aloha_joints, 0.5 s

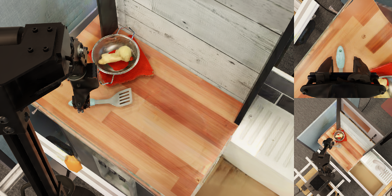R joints 39 14 44 4 31 84, 190 156 30, 2 2 -100, 75 66 3, 39. Camera 0 -132 660, 36 26 -89, 59 -81 0
[0.674, 0.248, 0.763, 0.065, 0.533, 1.473, 0.77]

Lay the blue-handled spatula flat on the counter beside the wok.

[0.675, 0.325, 0.769, 0.071, 0.467, 1.466, 0.00]
